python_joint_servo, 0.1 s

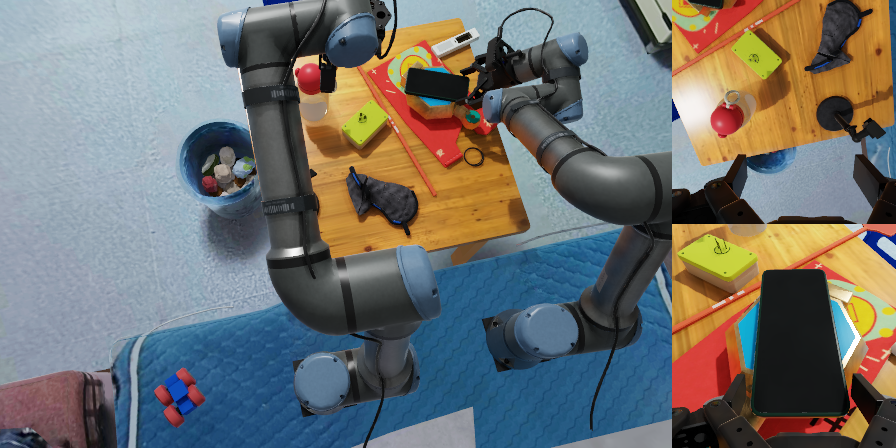R joints -94 -116 -101 -36 131 -66, 657 -259 150, 27 64 -72, 92 -39 0, 87. L joints -92 -105 -51 -113 94 100, 568 114 475, 1 6 -100, -97 23 1, 88. Camera -18 221 1357, 30 -6 -95, -21 -98 0
right.servo_j([-1.646, -2.031, -1.762, -0.624, 2.290, -1.147])
right.gripper.move(0.087)
left.servo_j([-1.614, -1.835, -0.888, -1.979, 1.637, 1.743])
left.gripper.move(0.088)

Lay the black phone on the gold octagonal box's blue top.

right.servo_j([-1.665, -2.007, -1.754, -0.668, 2.295, -1.170])
right.gripper.move(0.088)
